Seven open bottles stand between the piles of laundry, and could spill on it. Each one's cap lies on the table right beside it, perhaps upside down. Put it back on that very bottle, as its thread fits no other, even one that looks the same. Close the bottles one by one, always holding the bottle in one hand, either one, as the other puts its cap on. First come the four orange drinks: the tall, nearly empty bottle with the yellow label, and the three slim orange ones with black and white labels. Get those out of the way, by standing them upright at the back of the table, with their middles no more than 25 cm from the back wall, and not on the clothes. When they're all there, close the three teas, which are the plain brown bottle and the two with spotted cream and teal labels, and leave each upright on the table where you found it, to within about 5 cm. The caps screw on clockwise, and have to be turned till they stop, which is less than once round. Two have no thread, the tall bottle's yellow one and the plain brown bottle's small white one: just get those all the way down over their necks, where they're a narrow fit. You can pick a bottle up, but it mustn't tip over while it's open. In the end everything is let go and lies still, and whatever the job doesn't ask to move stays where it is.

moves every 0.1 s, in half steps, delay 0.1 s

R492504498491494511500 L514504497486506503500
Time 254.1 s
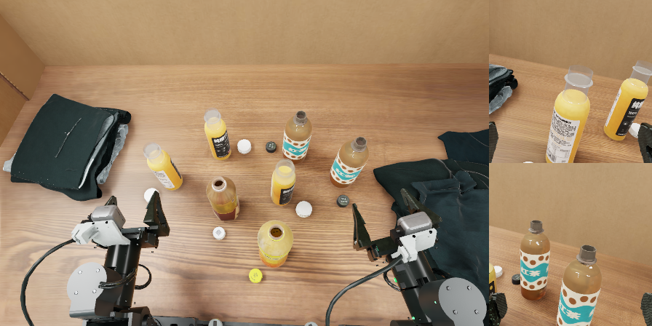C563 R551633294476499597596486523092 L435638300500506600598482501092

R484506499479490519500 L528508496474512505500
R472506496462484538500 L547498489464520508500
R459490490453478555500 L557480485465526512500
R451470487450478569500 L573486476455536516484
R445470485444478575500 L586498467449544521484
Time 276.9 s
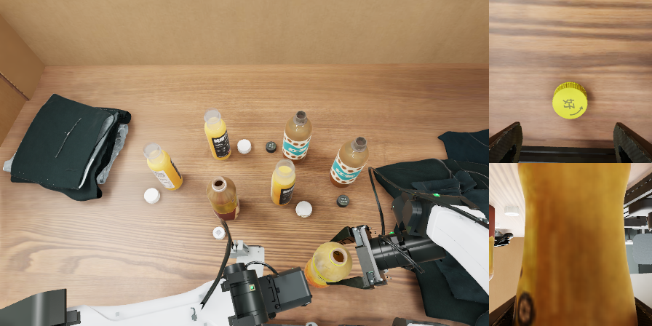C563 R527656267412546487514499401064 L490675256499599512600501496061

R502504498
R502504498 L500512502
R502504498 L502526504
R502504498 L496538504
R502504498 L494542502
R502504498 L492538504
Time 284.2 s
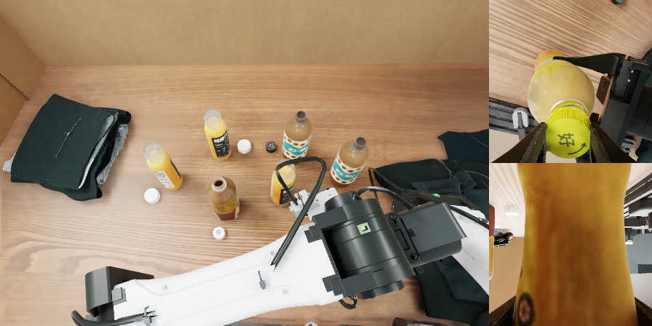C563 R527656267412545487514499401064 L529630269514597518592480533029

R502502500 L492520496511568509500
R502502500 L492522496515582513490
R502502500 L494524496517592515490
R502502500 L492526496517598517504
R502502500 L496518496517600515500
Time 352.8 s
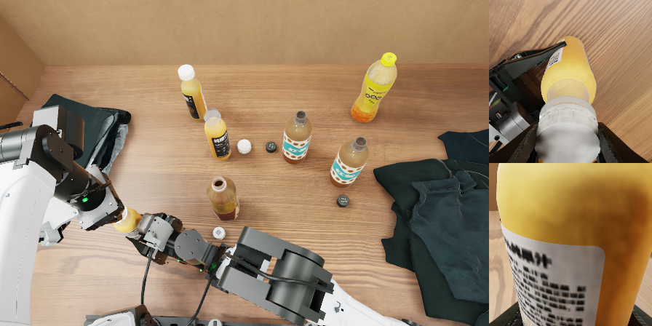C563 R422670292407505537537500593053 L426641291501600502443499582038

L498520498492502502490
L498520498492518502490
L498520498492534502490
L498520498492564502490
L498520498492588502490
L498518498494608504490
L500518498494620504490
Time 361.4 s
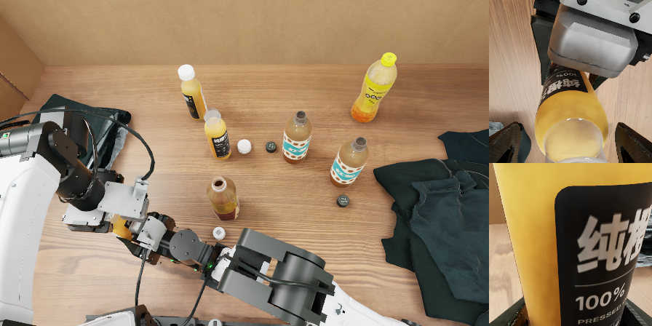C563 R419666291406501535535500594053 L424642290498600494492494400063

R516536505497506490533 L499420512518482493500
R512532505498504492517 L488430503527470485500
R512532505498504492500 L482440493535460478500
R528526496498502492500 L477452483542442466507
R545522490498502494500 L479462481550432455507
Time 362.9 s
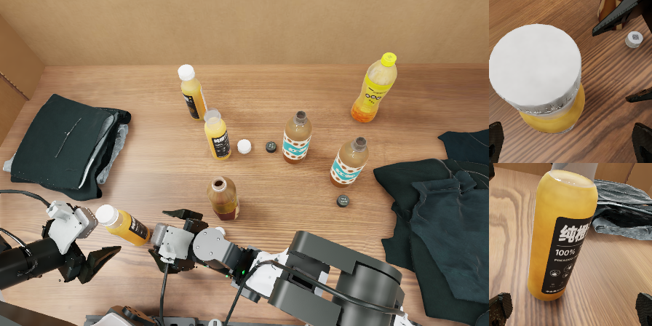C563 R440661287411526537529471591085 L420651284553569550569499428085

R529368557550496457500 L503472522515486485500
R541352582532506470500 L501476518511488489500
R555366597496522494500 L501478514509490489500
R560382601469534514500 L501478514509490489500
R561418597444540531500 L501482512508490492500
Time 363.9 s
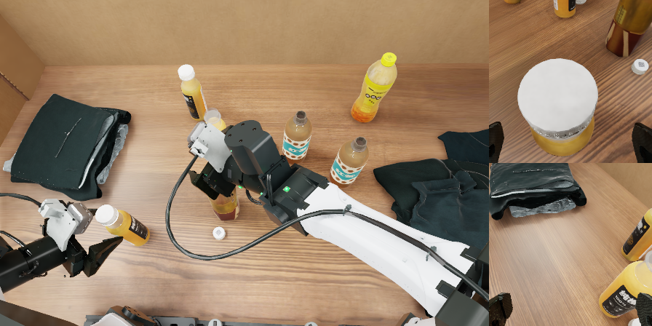C563 R469633321428547551555493583085 L420647288554560558574499433085

R548530602463512550500
R531576600484496539500
R510622566505482520500
R500656532514478505500
R488668503518478499500
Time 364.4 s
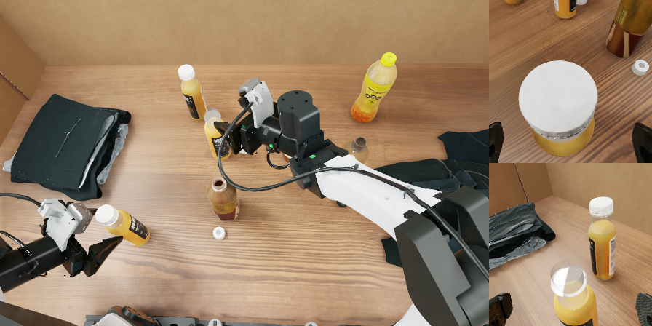C563 R481638344421522558561513578085 L420647288554560559574499433085

R488666495522480499500
R491658490516484501500
R493652490510488503500
R495632488506490504500
R497616486502490504500
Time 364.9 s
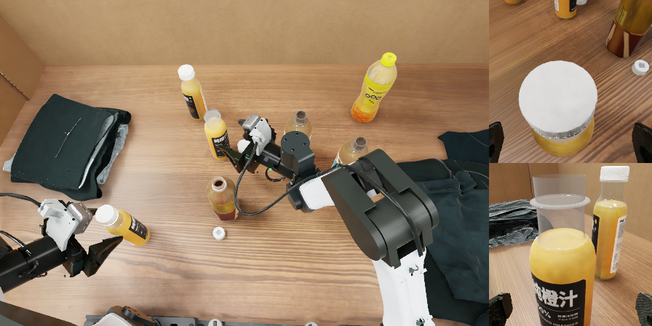C563 R479661345417505555555500583085 L420647288554560559574499433085

R497580490498492500500
R496550494496492498500
R496524500496494500500
R494518500498494500500
R496518502
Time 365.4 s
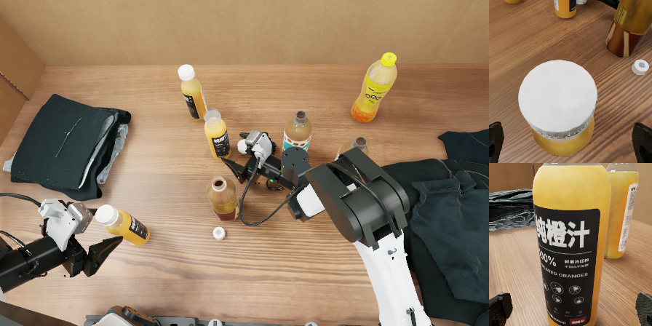C563 R479669343416505554554500584085 L420647287554560558574499433085

R496518502
R496518502
R498516500
R498508498
hold
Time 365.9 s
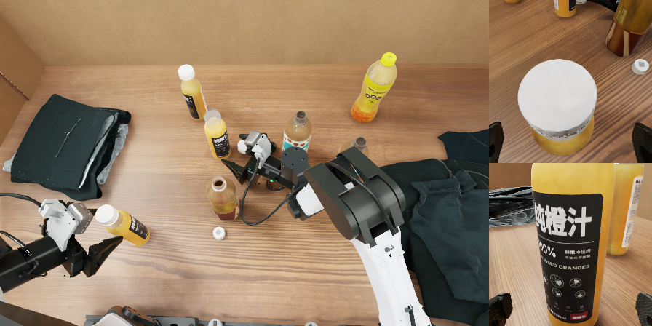C563 R478671343415506552552501585085 L420647287554561558574499433085

hold
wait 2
L496516502
L490532505
L503542512
L517546519498500494500
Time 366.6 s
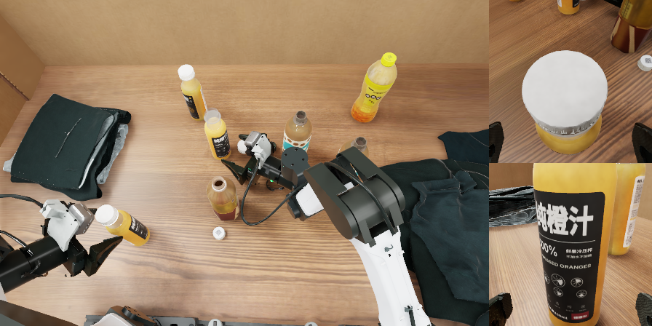C563 R478671343415506552552500585085 L419651289552561560574503433085

L527536521496500492500
L531528520493498488500
L521514515493496486494
L514502507495494488494
L508498504497494490491
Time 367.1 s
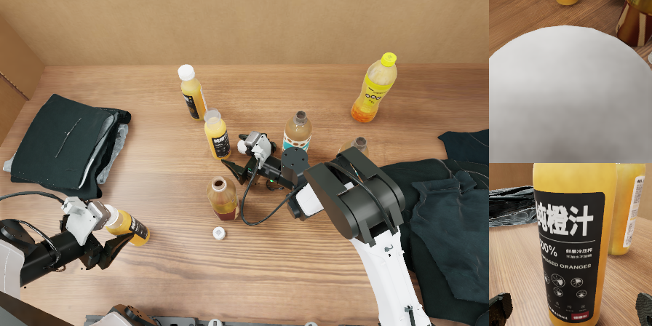C563 R478671343415506552552500585085 L422657292553562558573502432080

L506498502498496492494
L506496504500498492491
L506496504500498494493
L506496504502500494491
L504498502500500496494
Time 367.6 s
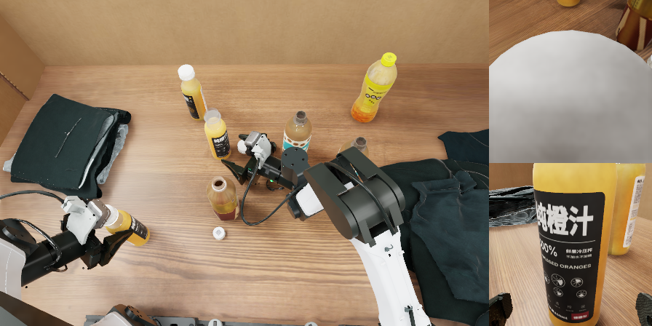C563 R478671343415506552552500585085 L423657292553562558574500433067

L502500500500500498468
L500500500500500498470
L500502500500500500482
L500502500500500500482
L500478500500500498482
L500456500
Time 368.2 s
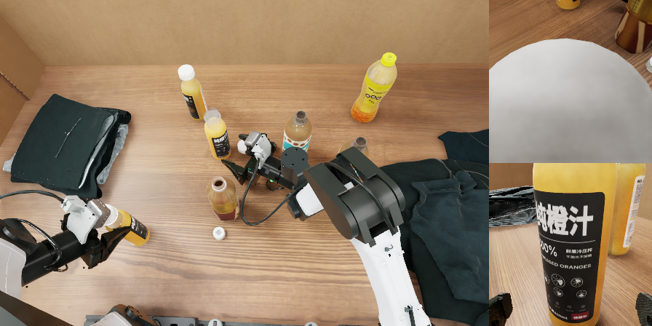C563 R478671343415506552552500585085 L423656292554561558574498433052

L495446522502502502490
L483436551511504509490
L483434589512506507490
L486438615510506503490
L490450641506504498490
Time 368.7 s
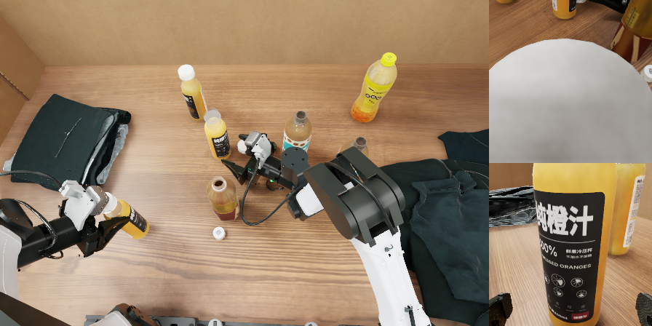C563 R478671343415506552552501585085 L423650301556563554569500428051

L492456651502502494490
L495462659500498494490
L495464661502496496490
L495462661502494496490
L495462663502494496490
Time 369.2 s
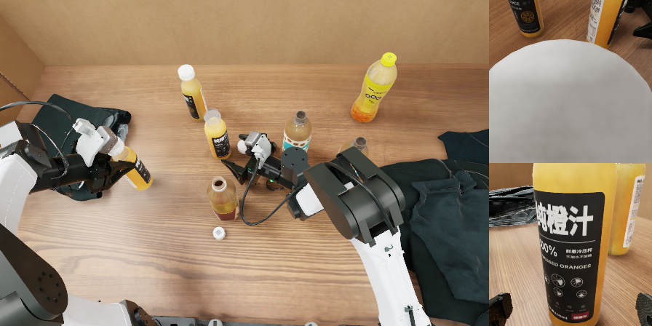C563 R478671343415506552552501585085 L424648332559563550566498425051

L495462665504492498490
L495462667506492498490
L495460665508488500490
L495460663508486500490
L494462645508484500490
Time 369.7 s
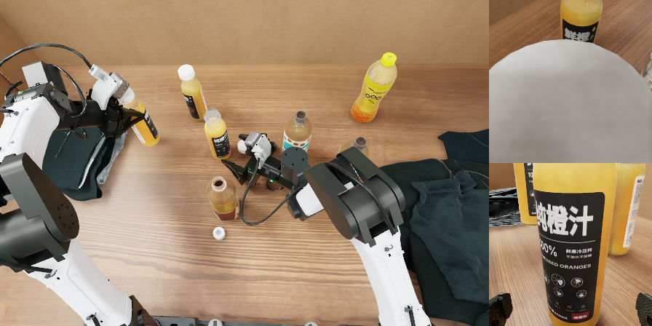C563 R478671343415506552552501585085 L424648366558563552569497427051

L493462629506484500490
L493474593506486500490
L492480571508488500490
L492494542508492502490
L492502530512496501490
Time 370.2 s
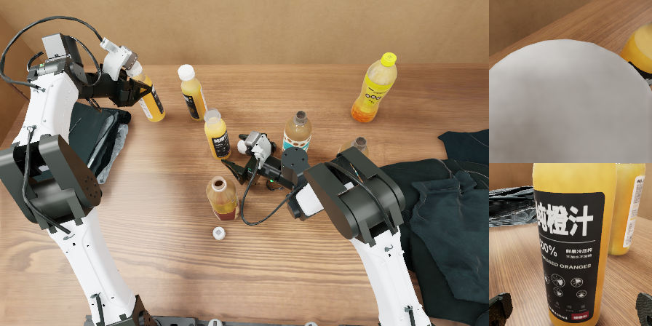C563 R478671343415506552552501585085 L424652382555564554574494433051

L493504520512498503490
L499512510508498502490
L500518504
L498512506
L498502506
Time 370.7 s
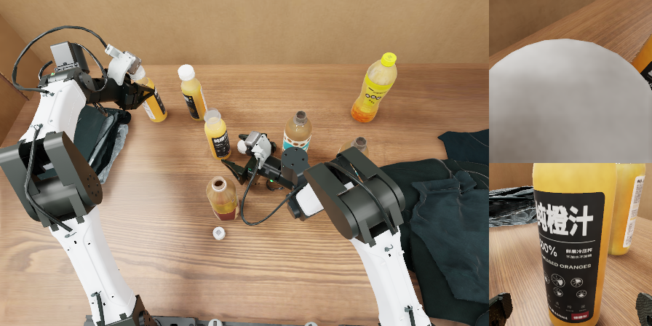C563 R478671343415506552552501585085 L423656385554561558574498433051

hold
hold
hold
L498492500500500502535
L498486500500500502535
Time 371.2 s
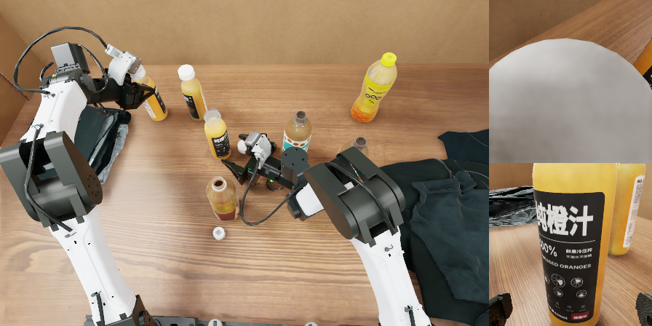C563 R478671343415506552552501585085 L423657385554561558574498433064

L498478500500500502521
L496468504
L484452495506500504500
L469438488508500506500
L456422470510500505500
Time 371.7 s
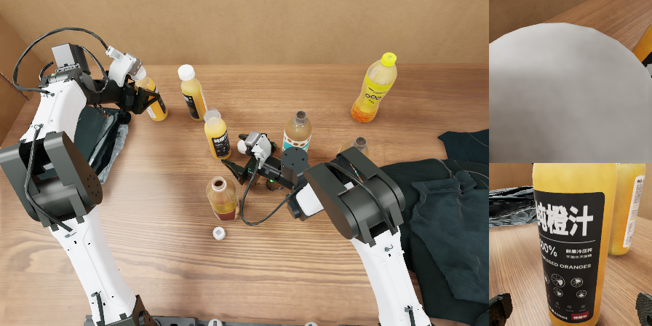C563 R478671343415506552552501585085 L424658382556564553574492433085

L442398461514500507500
L438388463518500507500
L448398469520500507500
L469426486518502507500
L488450493512504507500
